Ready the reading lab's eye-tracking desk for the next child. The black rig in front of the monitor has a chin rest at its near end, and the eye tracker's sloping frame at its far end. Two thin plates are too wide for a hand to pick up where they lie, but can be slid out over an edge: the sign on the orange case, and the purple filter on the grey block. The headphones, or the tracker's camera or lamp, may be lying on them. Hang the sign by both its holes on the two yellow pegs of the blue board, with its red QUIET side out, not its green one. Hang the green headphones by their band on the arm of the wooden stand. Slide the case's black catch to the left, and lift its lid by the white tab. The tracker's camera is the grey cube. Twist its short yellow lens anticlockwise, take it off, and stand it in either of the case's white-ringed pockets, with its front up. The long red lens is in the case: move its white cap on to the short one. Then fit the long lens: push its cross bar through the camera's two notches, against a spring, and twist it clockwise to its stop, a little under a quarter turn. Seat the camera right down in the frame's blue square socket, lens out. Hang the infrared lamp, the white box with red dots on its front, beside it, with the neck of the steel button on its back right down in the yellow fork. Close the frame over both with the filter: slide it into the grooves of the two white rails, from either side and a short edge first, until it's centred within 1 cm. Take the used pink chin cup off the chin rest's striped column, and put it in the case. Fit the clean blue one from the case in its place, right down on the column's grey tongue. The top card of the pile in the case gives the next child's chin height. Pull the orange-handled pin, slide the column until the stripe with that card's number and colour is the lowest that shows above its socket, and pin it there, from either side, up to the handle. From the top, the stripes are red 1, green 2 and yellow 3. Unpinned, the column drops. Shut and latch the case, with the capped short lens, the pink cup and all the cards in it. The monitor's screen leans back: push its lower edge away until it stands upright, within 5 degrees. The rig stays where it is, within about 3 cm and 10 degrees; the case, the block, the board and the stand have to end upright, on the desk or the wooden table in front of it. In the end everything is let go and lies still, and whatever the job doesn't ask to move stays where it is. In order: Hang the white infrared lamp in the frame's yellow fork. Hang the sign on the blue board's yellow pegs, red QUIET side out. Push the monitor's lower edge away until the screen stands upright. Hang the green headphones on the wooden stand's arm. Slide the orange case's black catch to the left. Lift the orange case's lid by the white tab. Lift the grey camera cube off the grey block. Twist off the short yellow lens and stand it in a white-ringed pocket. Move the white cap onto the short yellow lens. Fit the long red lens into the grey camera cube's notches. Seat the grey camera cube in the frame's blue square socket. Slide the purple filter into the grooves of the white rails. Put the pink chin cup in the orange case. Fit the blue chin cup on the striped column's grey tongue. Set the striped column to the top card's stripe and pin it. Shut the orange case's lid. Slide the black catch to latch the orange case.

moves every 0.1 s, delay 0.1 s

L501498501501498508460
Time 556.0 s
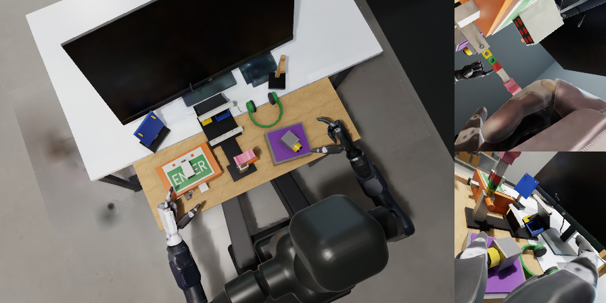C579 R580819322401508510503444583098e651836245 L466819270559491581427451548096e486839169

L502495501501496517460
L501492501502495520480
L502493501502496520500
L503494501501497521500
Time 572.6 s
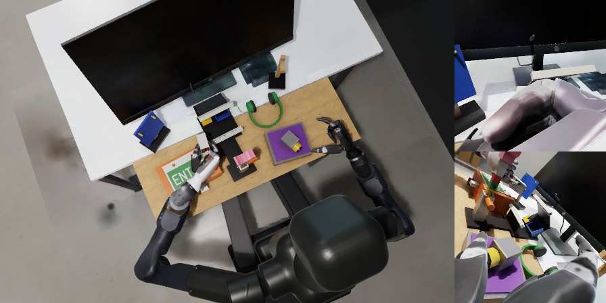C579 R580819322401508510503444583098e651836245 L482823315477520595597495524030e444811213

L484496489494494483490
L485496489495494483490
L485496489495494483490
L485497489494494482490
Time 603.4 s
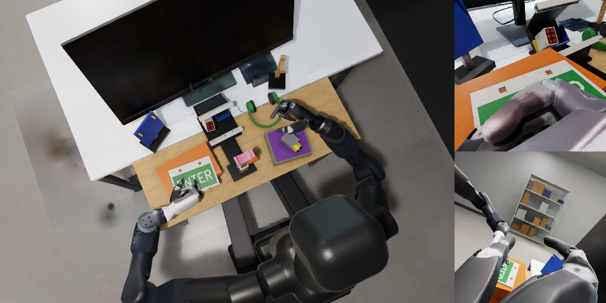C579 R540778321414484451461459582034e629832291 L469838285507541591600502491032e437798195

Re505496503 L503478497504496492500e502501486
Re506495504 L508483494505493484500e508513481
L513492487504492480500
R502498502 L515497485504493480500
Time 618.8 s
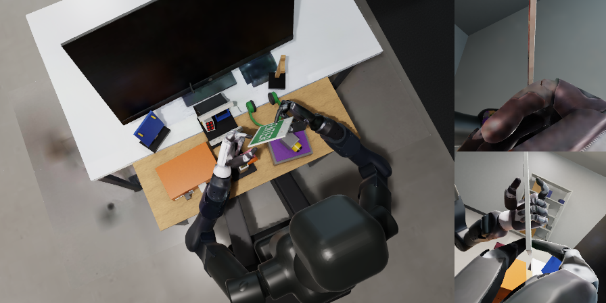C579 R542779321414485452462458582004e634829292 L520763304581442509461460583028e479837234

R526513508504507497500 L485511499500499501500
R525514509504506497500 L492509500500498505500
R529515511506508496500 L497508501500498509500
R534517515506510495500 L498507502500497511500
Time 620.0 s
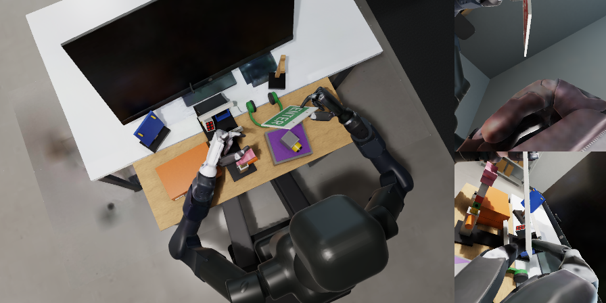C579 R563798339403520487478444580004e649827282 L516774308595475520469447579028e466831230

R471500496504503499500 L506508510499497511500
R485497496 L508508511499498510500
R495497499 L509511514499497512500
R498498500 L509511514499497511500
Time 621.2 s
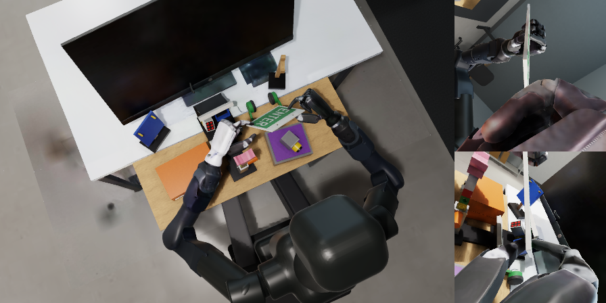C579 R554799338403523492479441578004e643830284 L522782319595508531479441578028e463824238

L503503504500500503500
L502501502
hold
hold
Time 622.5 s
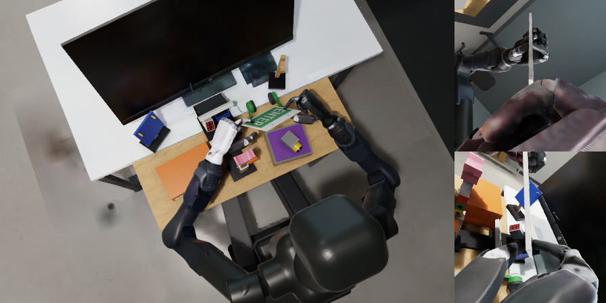C579 R550797337403523493480443580004e640830285 L522784321594512532480441578028e463823239

R493499497
R496500497
R498500498
R499501499
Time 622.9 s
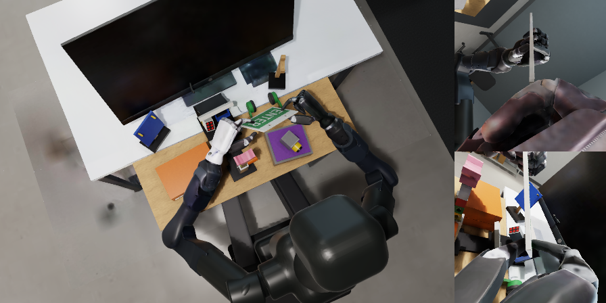C579 R548797337403523493480443580004e639831286 L522784321594512532480441578028e463823239

R499502499
R499502499
hold
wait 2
L500500500500500500468
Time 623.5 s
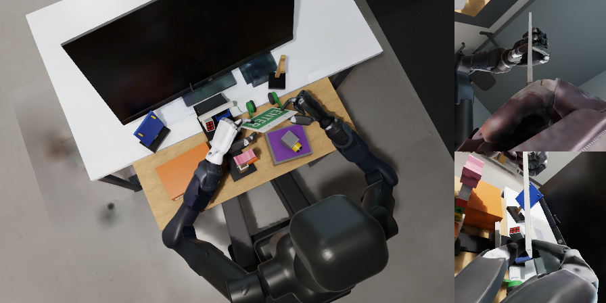C579 R548797336403523492480443580004e639831286 L522784321594512532480441578028e463823239

L500500500500500500468
L500500500500500500495
hold
hold
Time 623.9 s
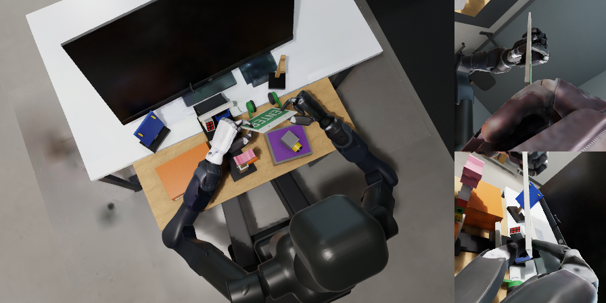C579 R547797336403523492480443580004e639831286 L522784321594512532480441578003e463823239

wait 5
R500500500500500500540
R500500500500500500540
R500500500500500500540
R500500500500500500540
R500500500500500500540
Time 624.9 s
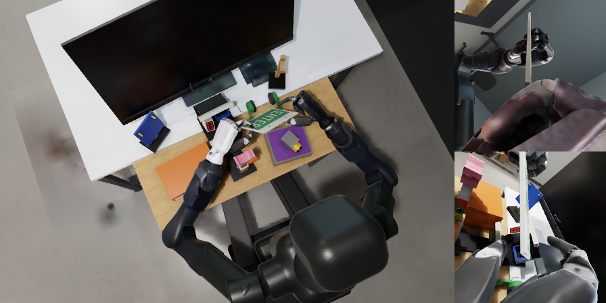C579 R547797336403523492480443580050e639831286 L523784321594512532481441579003e463823239

R500500500500500500525
R504499500500500500511
R508498501
R516496501 L485501500498497496500
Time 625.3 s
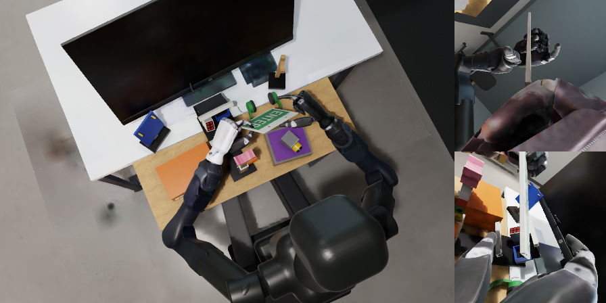C579 R548797336403523492480443580082e639831286 L523784321594512532481441579003e462823238

R521496501 L470503501496494493500
R524496501 L462505501495493490500
R517501505500501496500 L460508500495493490500
R511505510500502494500 L461510498496493490500
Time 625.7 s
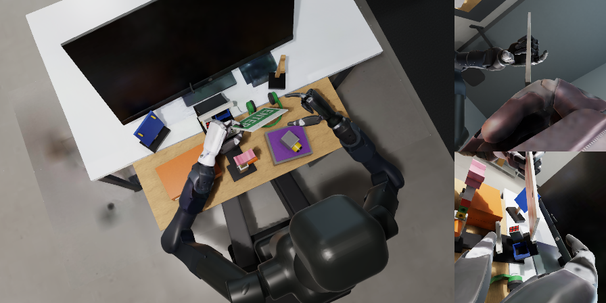C579 R555795337403522493481443580082e643829285 L513784321593504537471447579003e461824234

R507507511500502493500 L462511497496493489500
R495512517500504491500 L462513497496493489500
R482516521500505489500 L462514496496493489500
R475516521499504489500 L463514496496494489500
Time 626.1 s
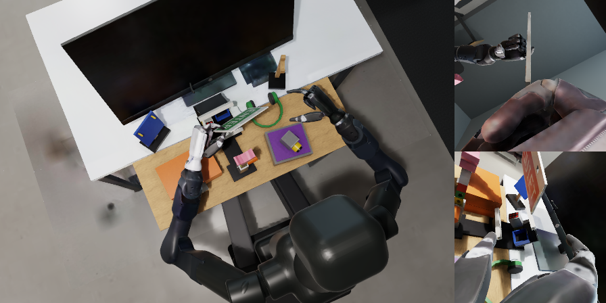C579 R555799342405532498480445581082e645826287 L498788320589493545457456579003e461827226

R474513521500504490500 L464514496496494489500
R473514520500503490500 L464514495496493489500
R473514519499503490500 L464514495497493489500
R474514520499503490500 L464515495497494489500
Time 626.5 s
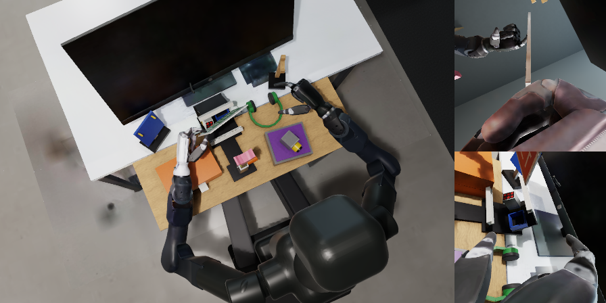C579 R546806351411546504477449583082e638824295 L484793319583483553444467576003e461830219

R474514521499503490500 L463515495497494488500
R475515521499503489500 L464515495497494489500
R475515521499503489500 L465515495496493489500
R475515521499502490500 L465515495496494489500
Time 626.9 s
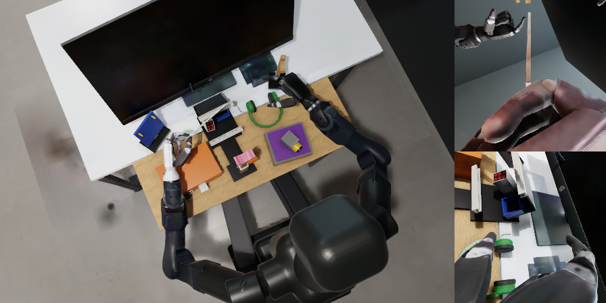C579 R538813360420559508475454585082e629821303 L470799317575473561434480572003e462832214

R476516521499502490500e464498512 L465514495497494489500
R476516522498503490500e460501509 L464515495497494489500
R473516520497503491500 L465515495497494489500
R473515519498502491500 L467515495497494489500
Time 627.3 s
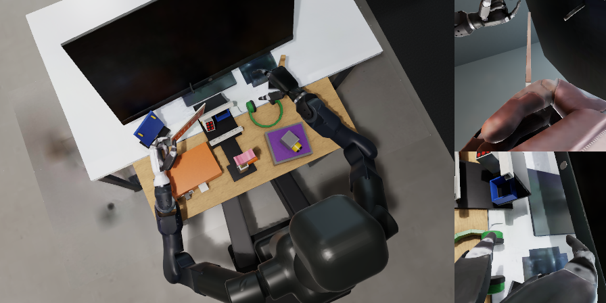C579 R530821369431571511472459587082e617820308 L457804316564465568426494567003e462833211

R482508511499501495500 L467515495497494489500
R491501503 L466517495496494489500
R497499500e489508494 L467518496496495489500
Re488511492 L470521497495496490500
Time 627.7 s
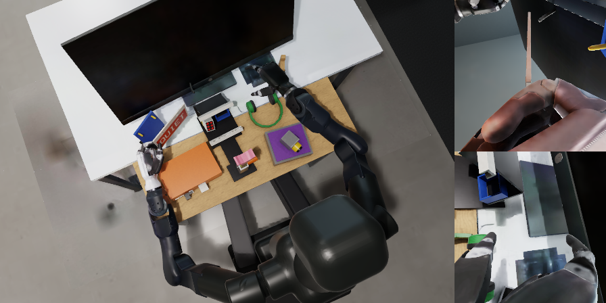C579 R525823374435575512471461587082e609818310 L444810314552459574420507560003e463833210

R497502497 L475522498495497491500
R499504497 L480520498496497492500
R502501500 L484517499497498493500
R502500501e487510491 L492509500498499496500
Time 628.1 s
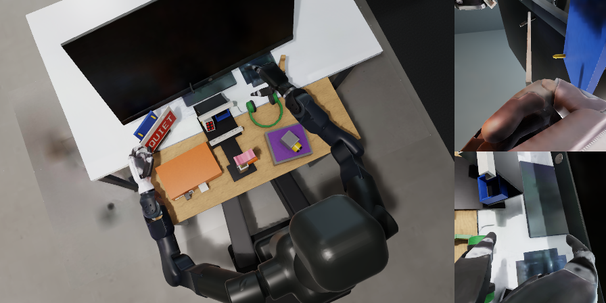C579 R524824373435575511471462588082e607820308 L434818313544458579419520555003e462833210

Re484512489 L496509501498500497500
R498501498 L497509502
R499503498 L497510502
R502501501 L497509502499500498500
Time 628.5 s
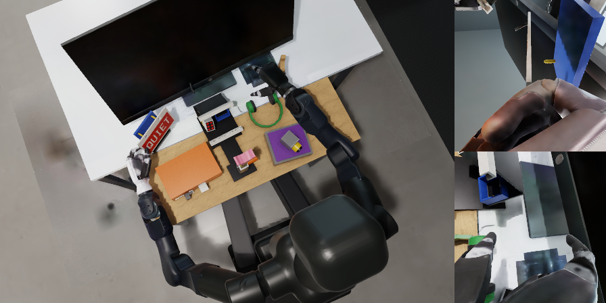C579 R524824373435575511471462588082e603823306 L431822313542459581419524554003e462833210

R502500502e486508491 L499506502
R502500501e483509490 L500505502500501498500
R498500498 L500505502
R499502498 L499505502500500498500
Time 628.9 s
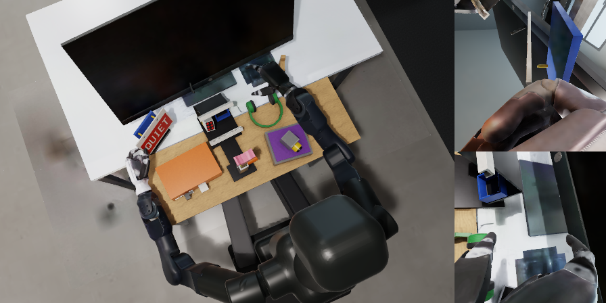C579 R525824373435575512471462588082e601824305 L430825313541459582420526553003e463833211

R502500501 L500503502
R502500502e491504495 L501500502
Re491504495 L502498502
L502498501
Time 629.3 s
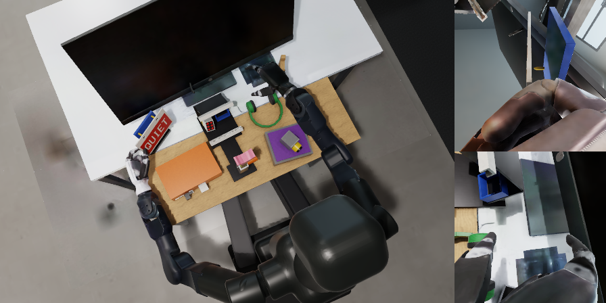C579 R525824373435575512471462588082e599825304 L429827313540460582420527553003e463833211

L502498501
L502498501
L502499501
hold
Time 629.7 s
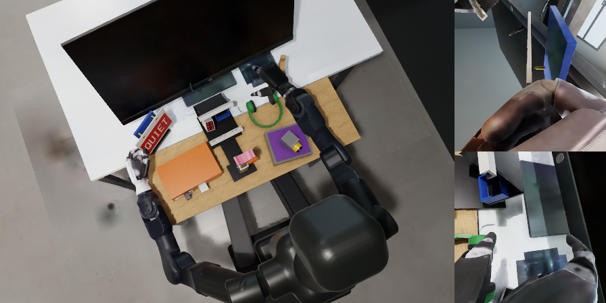C579 R524824373435575511471462588082e598826303 L429826313540459582420527553003e463833211

hold
hold
hold
L497502501499501500500
L495504502
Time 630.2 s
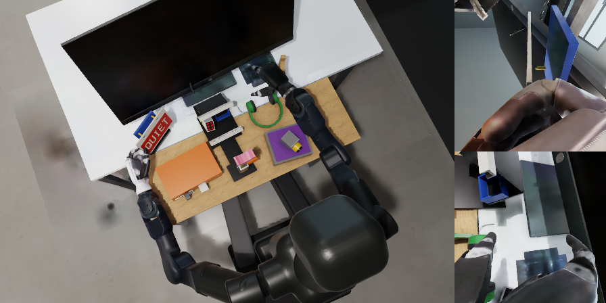C579 R524824373435575511471462588082e598826303 L430826314541459581420527554003e463833212

L494506502
L496507502
L497508501
L498508501
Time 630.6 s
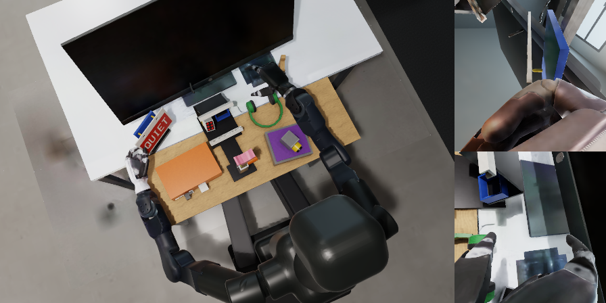C579 R524824373435575511471462588082e598826303 L428828314541459581421528554003e463833213

L499507502
L498508502
L497506503
L495505504
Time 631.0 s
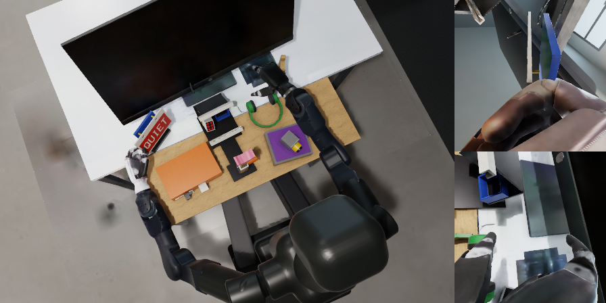C579 R524824373435575511471462588082e598826303 L428830315541458581421527554003e463832215

L494505505
L493505505
L494505504
L497504502
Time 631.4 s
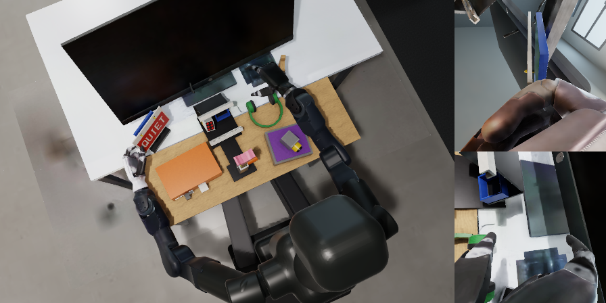C579 R524824373435575511471462588082e598826303 L425830316541458581421527554003e462831217

L499503501
L500503500
L500503500
L500503500
L500503500
L500503500
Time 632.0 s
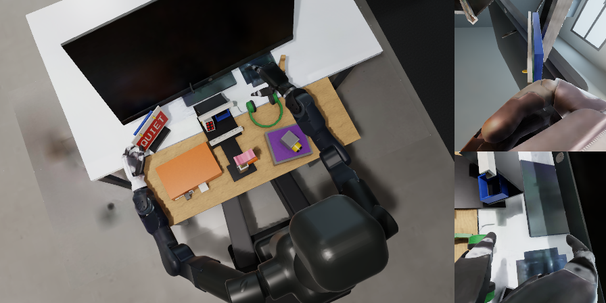C579 R524824373435575511471462588083e598826303 L425830317541458581420527554003e462831218

L500503500
L500502500
L500502500
hold
R497502505 L500500500499500500530
R494504511 L500499500500500500530
R492503515 L500499500500500500516
R490500515
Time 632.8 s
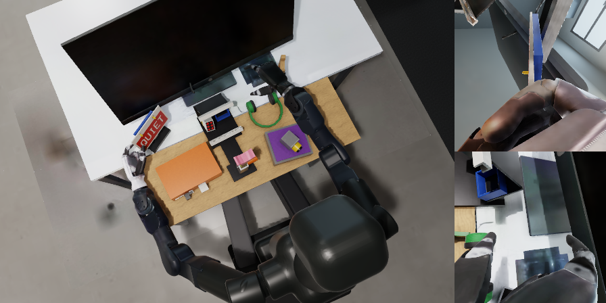C579 R524827376436576510470463588083e597825304 L425831317541459581420527554023e462831218

R491498511e484493503
R493498508e485496501
R493499506 L498501496
R494501505 L497503493
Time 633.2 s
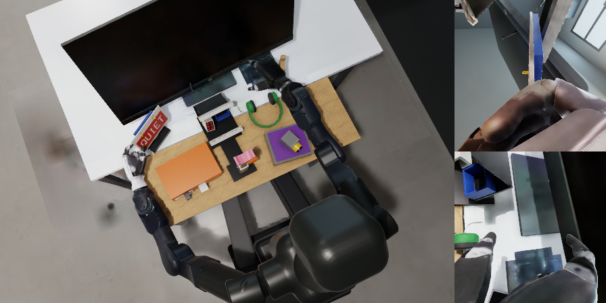C579 R522827380436576511471462588083e592822305 L425831317541459581420527554023e462831218

R493503507 L493506480
R492504509 L491507469500502500500
R492504509 L497494469499504502500
R493503508 L506479475498506504500
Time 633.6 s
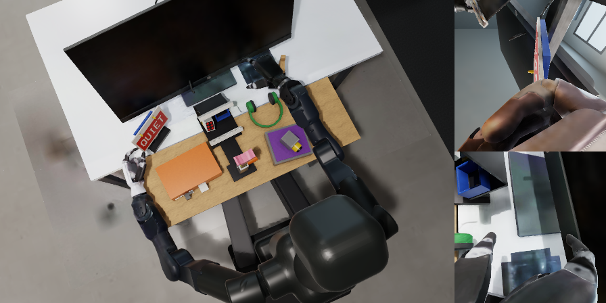C579 R520829383436576511470462588083e591821306 L425833310544460580422528557023e461831213

R494502507 L513469479498508504500
R495501505 L508478485498505503500e494495479
R494502506 L512481486498506505500e495495482
R493503507 L519479487498508507500
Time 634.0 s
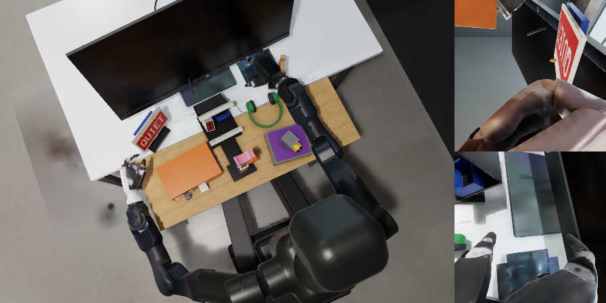C579 R519831385436576511470463588083e589818308 L428823303553464577426525562023e457828202

R493503508 L525477487498510508500
R492503509 L528482491498511511500
R492504511 L532489495498511513500
R493502508 L525494498498508509500
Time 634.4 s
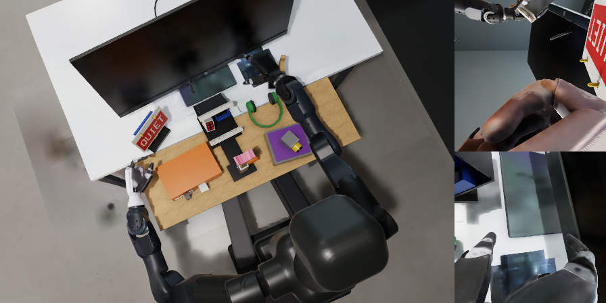C579 R517832388435576511470462588083e587816310 L438816300566473570432517571023e454825197

R495500503 L526500501499508510500e492491497
R497499501 L532505504499510513500e493492501
R497499500 L525502504499508510500
R503491489 L522499506501506509500
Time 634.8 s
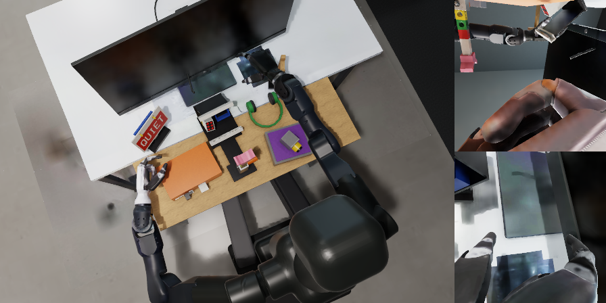C579 R517833390436576510470463588083e586814310 L449817300577486562439511578023e452823195

R510483478500500501500 L524502507501507511500
R515480473 L528503508501508511500
R519481476495498504500 L531503509501509512500
R519478479491496507500 L533503510501509513500
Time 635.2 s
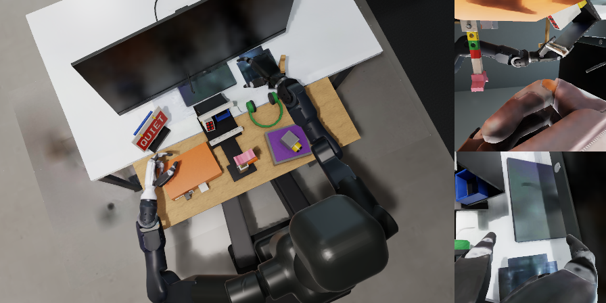C579 R518826381434575508469464588083e590820307 L457819303583499555445502583023e451822198

R519478488493497506500 L529501508501508510500
R518478492493497507500 L530501509502508510500
R517477491490495508500 L533504510501509513500
R515482495492496506500e502497503 L528502508501508510500
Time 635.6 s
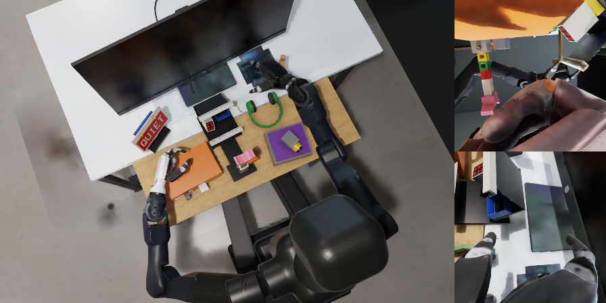C579 R523818373427568492465472589083e594821306 L469822306588514546455493589023e451822202

R514482496492496507500e500497502 L528501509501508510500
R512480491490495509500 L532504510501509513500
R509484492492496507500 L528502509501508510500
R510486493492496507500 L529501509501508510500
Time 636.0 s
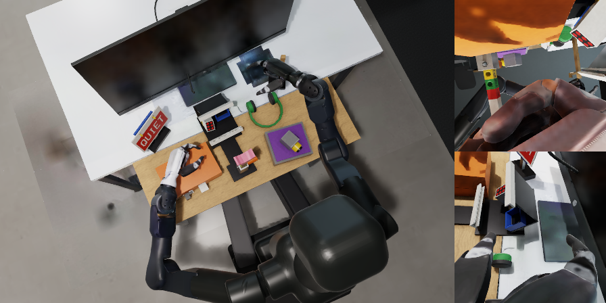C579 R527812369422558478461481590083e595821307 L480824309589528536467486593023e450821208

R513485491489494509500 L532505511500508513500
R512488495491496507500 L528502509500507509500
R513490496491497506500 L529502510501508509500
R513489491488495508500 L531507512500509513500
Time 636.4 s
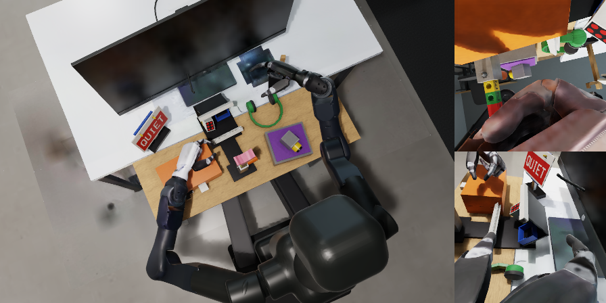C579 R531807365418546465455488589083e596820308 L491827312586542528478481596023e451820215

R512491494490497506500 L527504511500508510500
R512492495490497506500 L528503513501508510500
R512491491488495508500 L529508516500509513500
R511494494490496506500 L526506514500508510500
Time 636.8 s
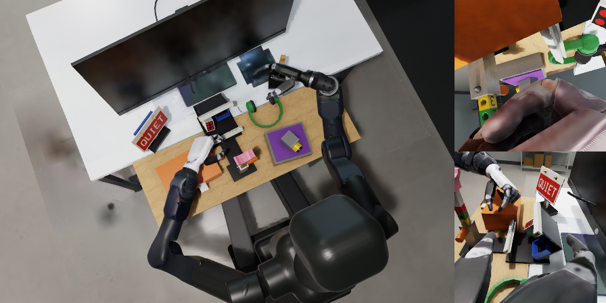C579 R534803361417531453449496586083e598820308 L501830316580556519492479597024e452819224

R511495494490497505500e517500501 L526507516500508509500
R512492492488496507500e520501501 L526512520500508512500
R514497495491497504500 L523510518500507510500
R513497495491498504500 L526509519500508509500
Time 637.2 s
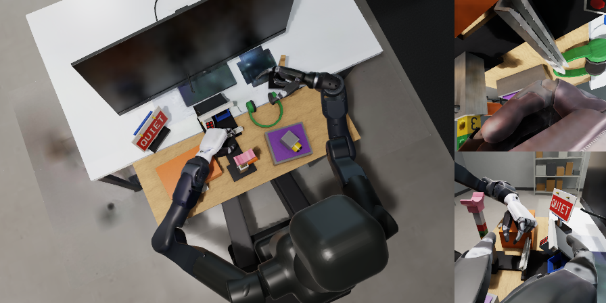C579 R537799357419514443443503582083e602820308 L510835323572568511505480598024e456817236

R512495492488496506500 L525514522499508512500
R511494492489496506500e528500500 L524513521499508511500
R510494492489497506500e556491504 L525511522500509510500
R515504495489498501500 L524514524500509511500
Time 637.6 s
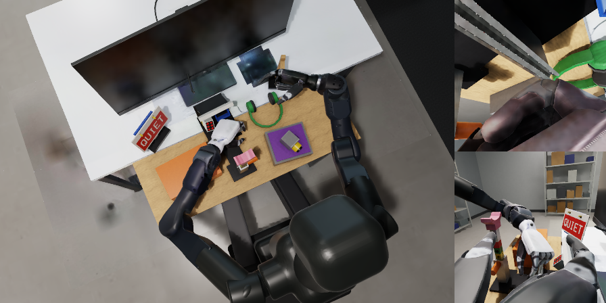C579 R540794352423494436436507577083e607821308 L518841330561579504517483597024e462814248

R518507496490498499500 L523516524500508511500
R515500495489498503500e533492499 L525515524500509511500
R512499493488498503500 L525516525499509511500
R512501493490498502500 L525515525499508511500
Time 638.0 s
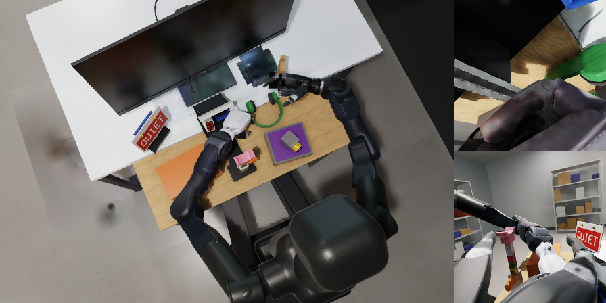C579 R544793350427479435432514572083e622818308 L525849339548588497529487595024e471811260

R513499490487497505500 L517506515500505506500
R514498488484496507500 L510499506
R514501486483496506500 L503497502
R514503486483496506500
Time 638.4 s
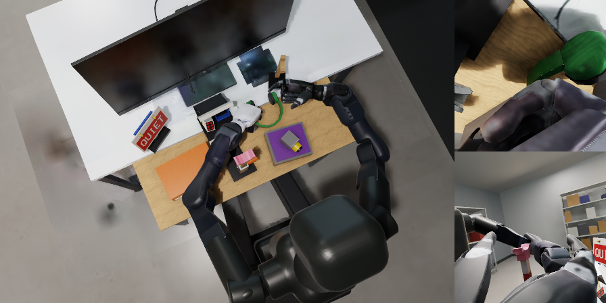C579 R549790345435458437426519564083e629818306 L532852344542591493536490593024e480808267

R514506485483496506500
R513508486482497506500
R512511486483497505500
R510512488485498504500
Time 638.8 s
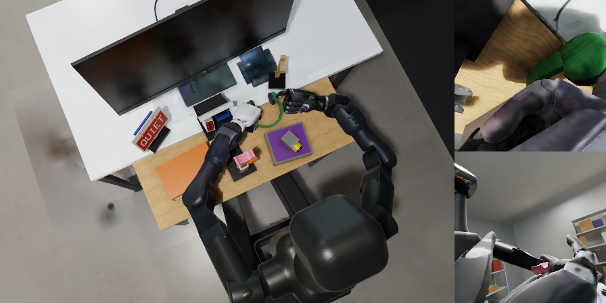C579 R554790340445436446420523555083e635821300 L532852344541591493536490593024e480808267

R508511490488499503500
R504509493493499501500e514495496
R503507494494499501500e515491500
R504506495494499500500
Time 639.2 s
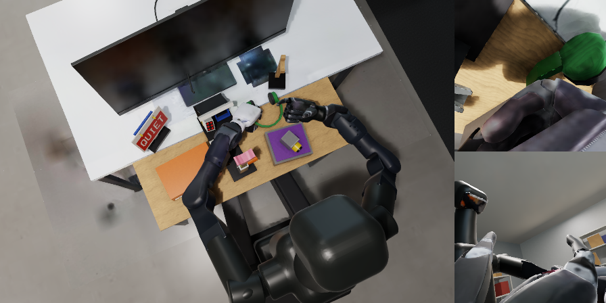C579 R556793337450426455417526550083e639823296 L532852344541591493536490593024e480808267

R506504495494499502500
R505506494493499502500
R505506494492499502500e512493498
R503504495494499501500e513488503
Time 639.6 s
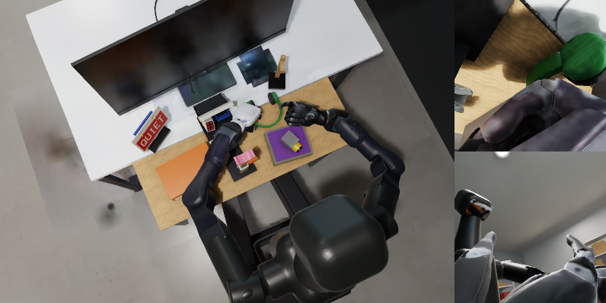C579 R559793335454420461415526547083e642823294 L532852344541591494536490593024e480808267

R501504497
hold
hold
hold
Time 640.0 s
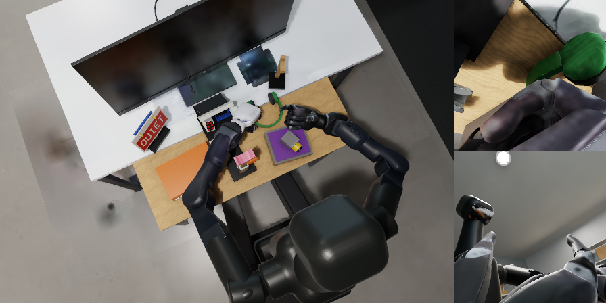C579 R559795334455419464415527545083e644821294 L532852344541591494536490593024e480808267

hold
hold
hold
hold
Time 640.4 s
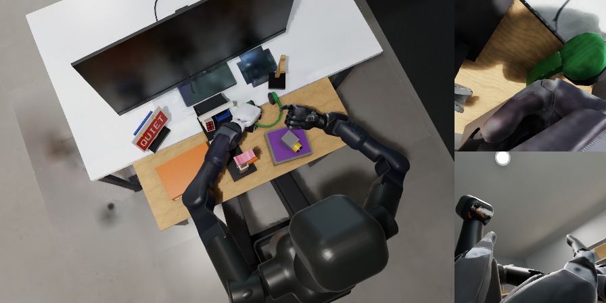C579 R559795334454419464415528545083e645820295 L532852344541591494536490593024e480808267

L503507499
L506512498
L506514498
L506511497
L506508497
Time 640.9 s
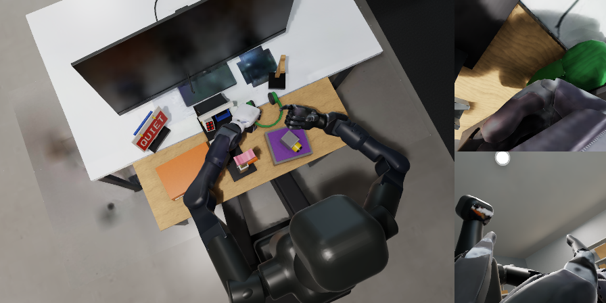C579 R559795334454419464415528545083e645820295 L532855345541591494535490593024e481809267

L505508498
L504510498
L505510498
L505510497
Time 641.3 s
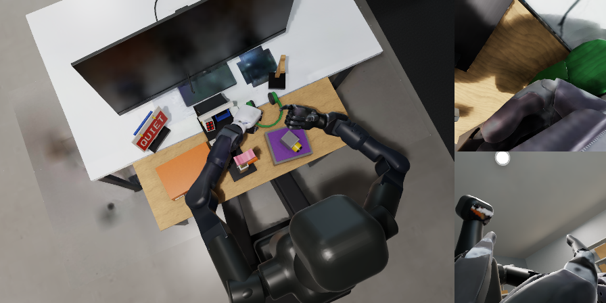C579 R559795334454419464415528545083e645820295 L533857344541591494535490593024e482810267

L505508498
L503506498
L502503499
L502502499
